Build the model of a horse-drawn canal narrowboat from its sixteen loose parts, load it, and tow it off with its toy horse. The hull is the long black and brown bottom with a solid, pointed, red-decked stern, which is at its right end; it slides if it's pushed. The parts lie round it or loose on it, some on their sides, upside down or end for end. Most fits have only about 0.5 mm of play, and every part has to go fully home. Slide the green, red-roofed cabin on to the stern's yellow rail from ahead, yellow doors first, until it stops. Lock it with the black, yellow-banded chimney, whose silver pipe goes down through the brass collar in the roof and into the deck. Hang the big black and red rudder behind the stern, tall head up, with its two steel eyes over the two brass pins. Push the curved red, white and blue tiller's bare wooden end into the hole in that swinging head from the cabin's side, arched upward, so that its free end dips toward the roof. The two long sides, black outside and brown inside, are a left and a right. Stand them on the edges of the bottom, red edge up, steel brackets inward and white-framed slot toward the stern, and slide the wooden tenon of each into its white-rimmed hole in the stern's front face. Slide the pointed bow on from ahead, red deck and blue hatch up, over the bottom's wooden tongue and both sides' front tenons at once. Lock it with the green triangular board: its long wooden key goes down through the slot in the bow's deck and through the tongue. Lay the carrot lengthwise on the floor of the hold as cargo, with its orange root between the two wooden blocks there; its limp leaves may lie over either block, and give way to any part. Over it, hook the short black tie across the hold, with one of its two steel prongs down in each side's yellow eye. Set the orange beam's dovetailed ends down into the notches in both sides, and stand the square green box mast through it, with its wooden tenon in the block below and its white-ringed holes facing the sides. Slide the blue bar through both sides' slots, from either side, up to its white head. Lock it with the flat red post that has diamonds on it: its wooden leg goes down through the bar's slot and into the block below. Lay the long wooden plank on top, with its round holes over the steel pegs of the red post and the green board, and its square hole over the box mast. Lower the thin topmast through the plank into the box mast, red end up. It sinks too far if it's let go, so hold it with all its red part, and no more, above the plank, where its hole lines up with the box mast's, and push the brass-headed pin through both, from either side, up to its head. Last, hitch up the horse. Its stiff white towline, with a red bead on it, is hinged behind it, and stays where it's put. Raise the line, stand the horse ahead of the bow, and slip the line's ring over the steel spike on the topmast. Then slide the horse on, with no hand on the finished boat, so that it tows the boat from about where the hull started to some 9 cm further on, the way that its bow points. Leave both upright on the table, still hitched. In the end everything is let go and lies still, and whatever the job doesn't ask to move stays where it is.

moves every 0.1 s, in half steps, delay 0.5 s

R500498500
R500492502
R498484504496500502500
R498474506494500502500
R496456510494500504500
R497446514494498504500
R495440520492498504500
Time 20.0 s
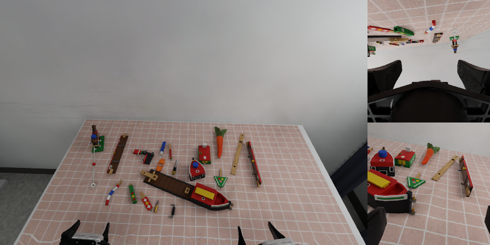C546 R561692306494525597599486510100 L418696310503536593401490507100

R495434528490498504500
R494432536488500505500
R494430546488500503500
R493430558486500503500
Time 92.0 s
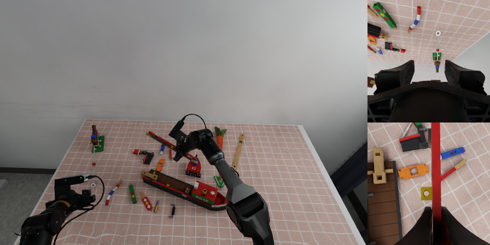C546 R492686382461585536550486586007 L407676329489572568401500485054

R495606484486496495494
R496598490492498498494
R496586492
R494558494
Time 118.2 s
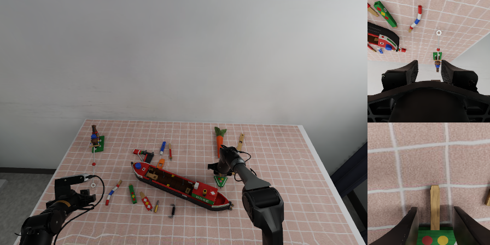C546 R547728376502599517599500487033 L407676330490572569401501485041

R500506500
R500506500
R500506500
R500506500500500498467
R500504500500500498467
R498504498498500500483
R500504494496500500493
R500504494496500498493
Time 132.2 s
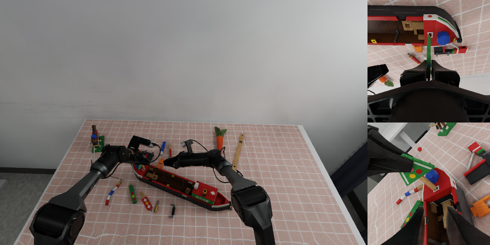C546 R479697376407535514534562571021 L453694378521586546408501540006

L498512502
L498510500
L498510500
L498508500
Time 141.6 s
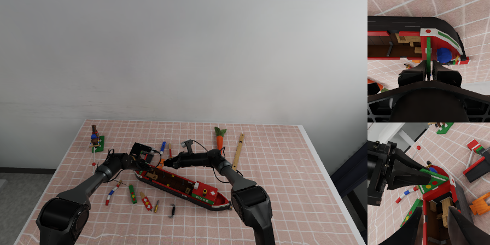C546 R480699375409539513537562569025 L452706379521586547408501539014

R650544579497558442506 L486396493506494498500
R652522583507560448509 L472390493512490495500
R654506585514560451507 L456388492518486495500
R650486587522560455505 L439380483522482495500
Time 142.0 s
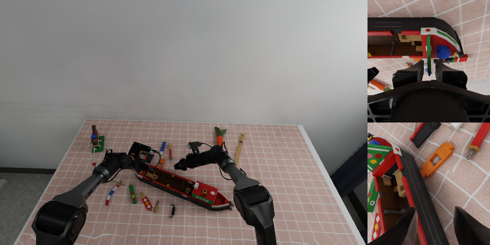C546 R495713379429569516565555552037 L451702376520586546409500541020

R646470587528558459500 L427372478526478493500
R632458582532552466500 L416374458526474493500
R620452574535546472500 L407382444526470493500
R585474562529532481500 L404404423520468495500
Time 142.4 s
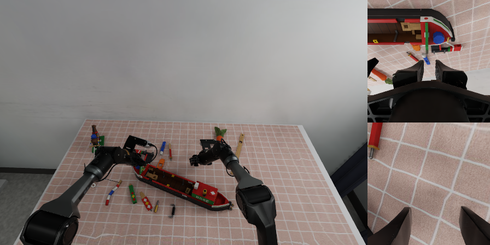C546 R519721390462588530592530526049 L449688375520584550408499539020

R555496553521522487500 L401422409518468495500
R526506537514510493500 L405458391512466495500
R511504521508504498500 L410484380506466496500
R505494516508500500500 L422516376500466496500
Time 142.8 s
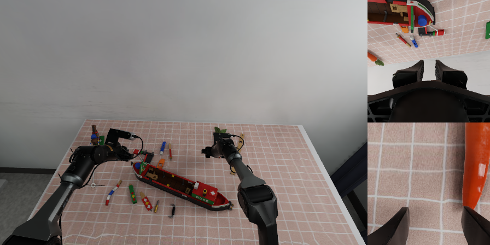C546 R541717402495588547600506499052 L437669372516575564404497527020

R505488516508500500500 L432536375496468496500
R505488516508500500500 L448552386494472496500
R503488514508500500500 L459558398492476496500
R502492510506500498500 L474564427494484496500
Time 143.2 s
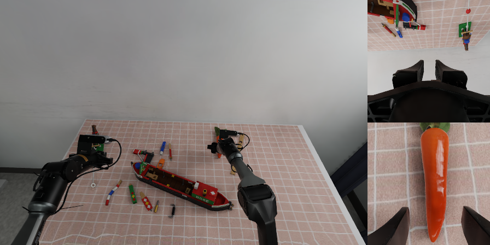C546 R550717408507584554599500488052 L421658357505569573400498509020

R502496506 L484570451496488498500
R502498504 L493544476500494500500
L496512492
L498490500506498500500
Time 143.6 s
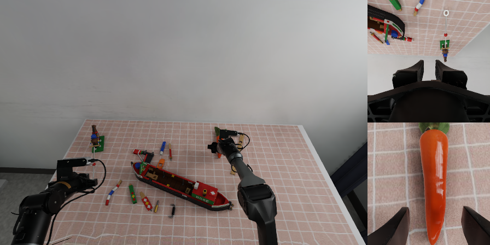C546 R550717409507583555599500487052 L410665338494570571400500492020

L498486500
L498488498
L500488498
L500490500
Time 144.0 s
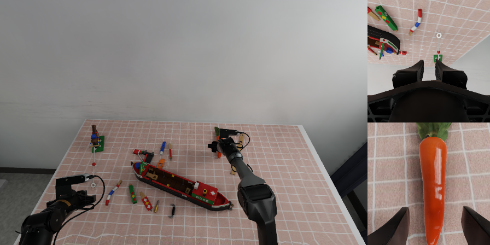C546 R551716410508582556599499488052 L408677329491574567401500486020

L500492500
L500494500
L500496500
hold
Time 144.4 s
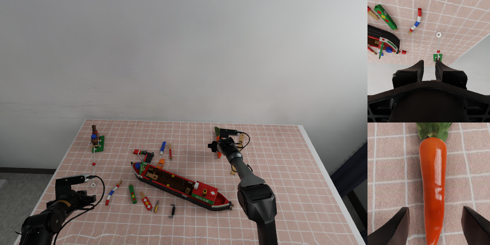C546 R551716410508582557599499488052 L407676329490573567401500486020

hold
hold
R500522508
R501544516
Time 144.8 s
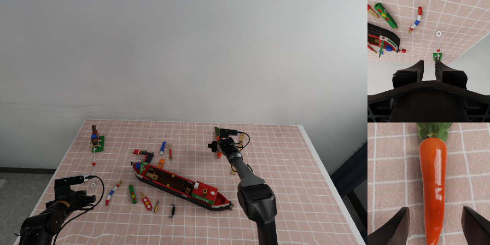C546 R551716410508582557599499488052 L407676329490573568401501485020

R503550520
R505546520
R505528516
R507514514
R504504510
R504498506
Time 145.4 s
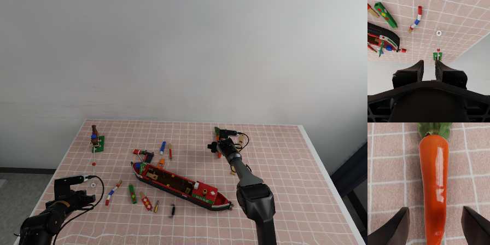C546 R550721411508582556599499488052 L407676329490572568401501485020

R504498504
R504496504
R504498502
R504498502
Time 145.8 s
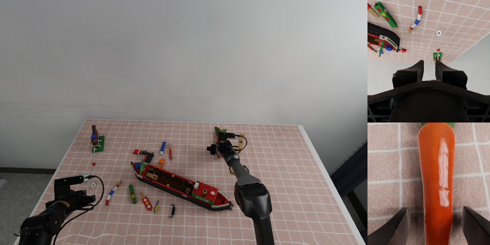C546 R550726413508583555599499488052 L407676329490572568401501485020

R504498502
hold
R502500500500500500460
R500500500500500500460
R500500500500500500464
R500500498500500500476
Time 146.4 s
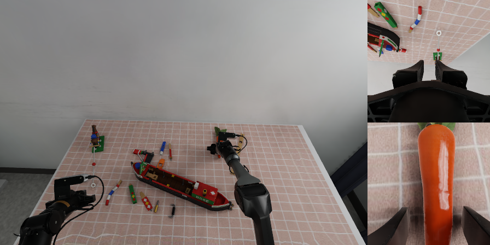C546 R551726414508582556599499488052 L407676329490572568401501485020

R500500498500500500477
R500500498500500500477
hold
R500484498
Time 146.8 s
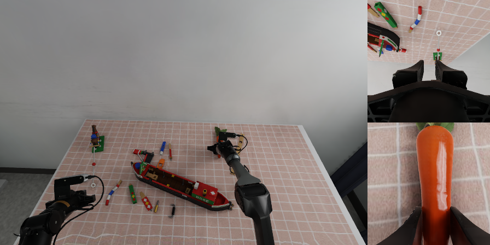C546 R551726414508582556599499488025 L407676329490572568401501485020

R498468498
R500450496
R498436498
R496448500
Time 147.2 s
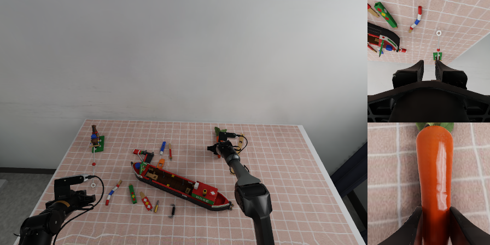C546 R551726414508582557599499488024 L407676329490572568401501485020

R496468500
R496486498
R496494496
R496494498
R496494498
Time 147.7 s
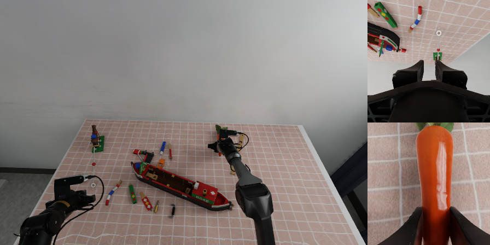C546 R552720413509582557599499487024 L407676329490572568401501485020

R496494498
R496494500
R498494502
hold
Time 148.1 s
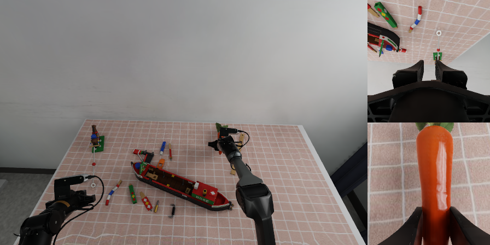C546 R552718414509582557599499487024 L407676329490572568401501485020

hold
hold
hold
R465486490500484500490
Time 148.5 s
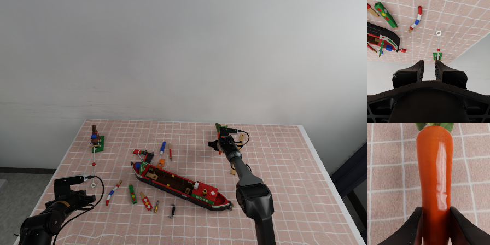C546 R551718413508582556599499487024 L407676329490572568401501485020

R431468479498470498490
R396456463498454496490
R369452448496442494490
R358460431494434494490
R360468421494430492490
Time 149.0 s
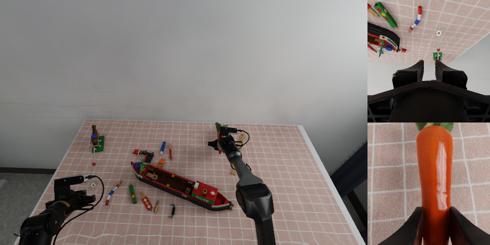C546 R551717413508582557599499488024 L407676329490572568401501485020

R367478408494428494490
R373486400494428494490
R380496388494428494490
R384502382492428494490
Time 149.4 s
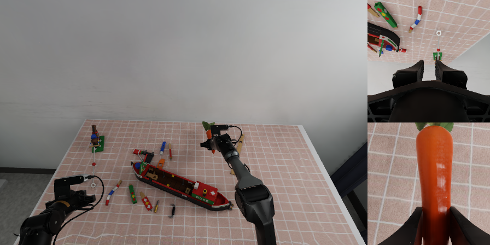C546 R535708408494582556599498513024 L407676329490572568401501485020

R394510373492430496490
R403514369492430498490
R420520376492438498490
R434524385492446500490
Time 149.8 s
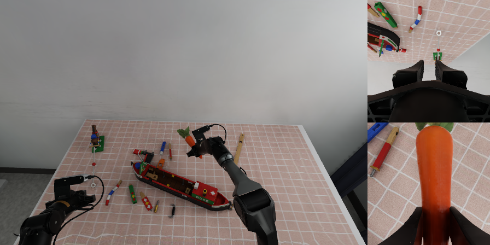C546 R514702394475584548585496552024 L407676329490572568401501485020

R458540420494464500490
R476556451494478500490
R489546479496490500490
R496528494
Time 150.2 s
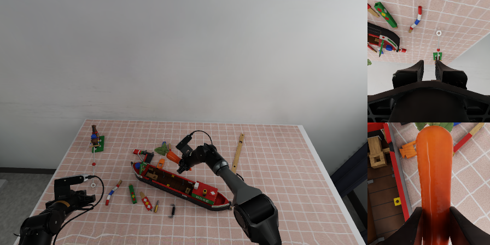C546 R497702374460586531558497581024 L407676329490572568401501485020

R498520498
R500516498
R500516498
R500518498
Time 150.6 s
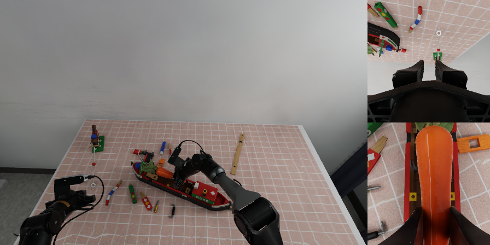C546 R489707360454587519539501592024 L407676329490572568401501485020

R500514498
R500510498
R500504498
hold
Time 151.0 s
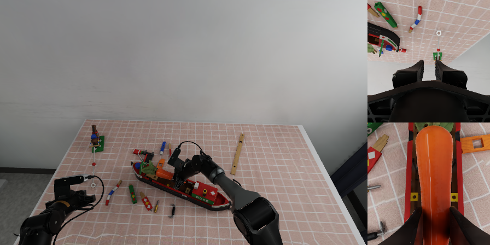C546 R489708360453586519538500592024 L407676329490572568401501485020

hold
hold
R500512500
R498524500
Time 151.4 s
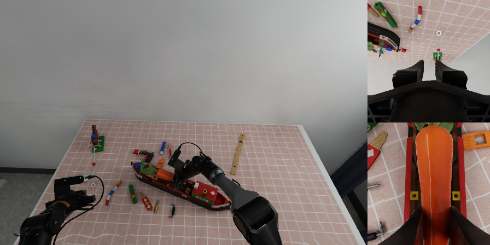C546 R489709360454587518539501592024 L407676329490572568401501485020

R498536500
R500540500
R500536502
R500522502
R498516502
R498514500
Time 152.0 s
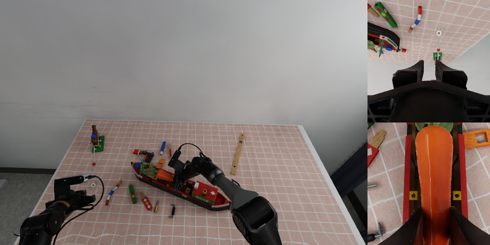C546 R489712360454587519539501592024 L407676329490572568401501485020

R500518500
R500518500
R500518500
R500518500
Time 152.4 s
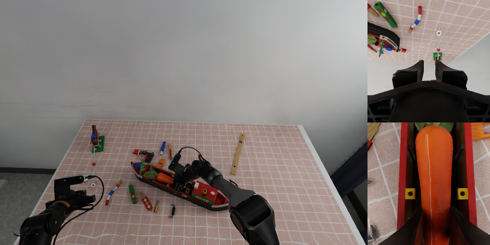C546 R489717360454587518539501592024 L407676329490572568401501485020

R500514500
R500508500
hold
hold
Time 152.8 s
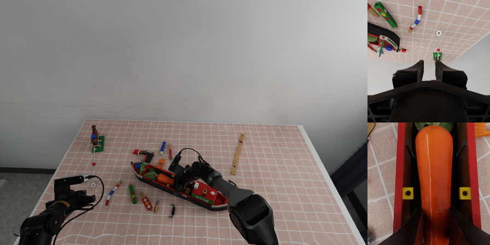C546 R489720360454587519539501592024 L407676329490572568401501485020

hold
R498502500500500500514 L523504515492516504510
R498502498500500500506 L545510528484532509510
R508478498 L568516541479550515515
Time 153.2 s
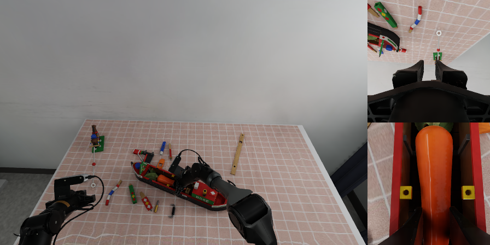C546 R489722360454587519539501592024 L407676329490572568401501485020

R520458493 L582530546473558519511
R523434489 L596538547471566521515
R528420491 L604542545469568524511
R530412491498504502500 L610548537471570525515
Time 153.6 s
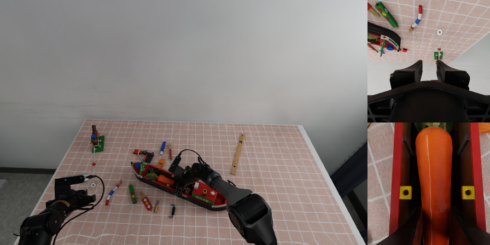C546 R489722360453586519539501592028 L409675330492572568401499489027

R528406493496508508500 L614552528471572525511
R549400478489520523500 L617556518473574525516
R572398462482530535500 L619560512475574525511
R589408438474540549500 L622566500475574525515
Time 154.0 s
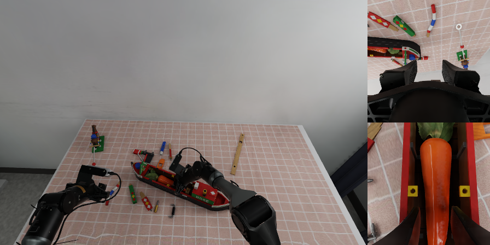C546 R490716359452586518539502592030 L423678338506581558403490524046

R592418419469544556500 L624568492475574523511
R583440406467546560500 L623574478477576523511
R573456400467548560500 L623576470477576523507
R561482399467548558500 L618580458479574523500
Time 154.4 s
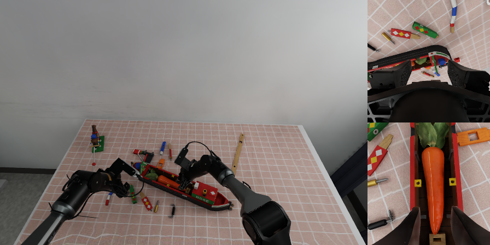C546 R496701357448583519544507589030 L442685344515590541423485562067

R553500401467548558500 L614580450479572521500
R542518412466546552500 L597576445481564519500
R534530422466546548500 L583570446483558517500
R521548445474534535500 L556568457487540513500
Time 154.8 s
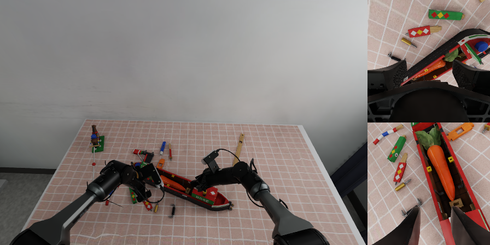C546 R512689344431569524561537570030 L463695343517596522459487590083

R512562463481522525500 L534568468491526510500
R503538484493510512500 L515548481492512506500
R500514494498502508500 L506530490496506504500
L502516494
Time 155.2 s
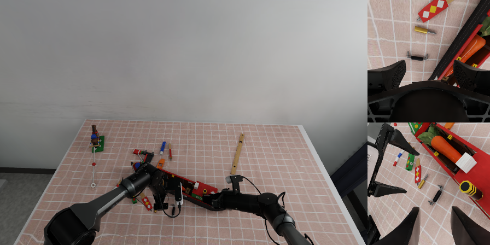C546 R522691328423553535563567539030 L482707337513599507498493600085

R498496498 L502512496
R496496496 L502514494
R494494494 L502514494
R494496496 L500512496
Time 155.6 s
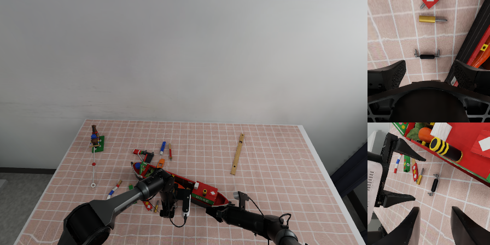C546 R524700322422548540559577522030 L487714333508600500513499599085

R496498496 L500508496
L498506498
L498504498
hold
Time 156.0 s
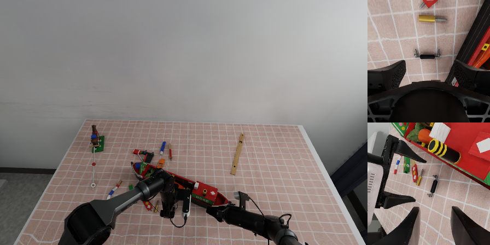C546 R524700322422548541559577523030 L488715332508600500514499599085

hold
hold
hold
L502524498498498500500
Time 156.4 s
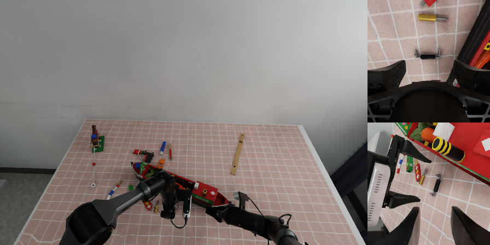C546 R524699322421546540558578523030 L488716332508600500514499599085

L506550498498496498500
L506558498
L506554498
L506534500
L506520502
L504508502
L504504500
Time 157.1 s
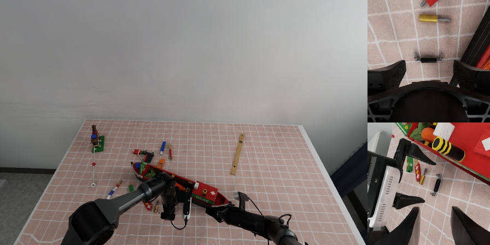C546 R524699322421546540558578523030 L488721332507600499513500599085

hold
hold
hold
hold
